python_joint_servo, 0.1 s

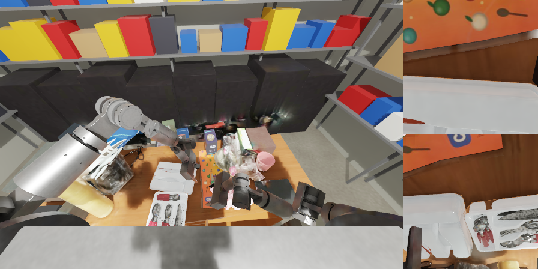R joints 123 -84 -144 -95 -150 -90 -1, 348 -25 124, 10 43 -90, -97 23 0, 96. L joints -10 107 87 -74 151 23 87, 495 53 99, -3 -34 -94, -100 8 0, 96. Torso joints 433. Base. Camera 58 2 928, 69 2 -72, 0 -100 -2
right.servo_j([2.145, -1.466, -2.509, -1.652, -2.620, -1.564, -0.024])
right.gripper.move(0.096)
left.servo_j([-0.168, 1.862, 1.510, -1.284, 2.632, 0.394, 1.515])
left.gripper.move(0.096)
torso.move(0.433)
base.move(0.000, 0.000, 0.000)

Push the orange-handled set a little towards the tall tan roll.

left.servo_j([-0.143, 1.859, 1.515, -1.260, 2.634, 0.393, 1.517])
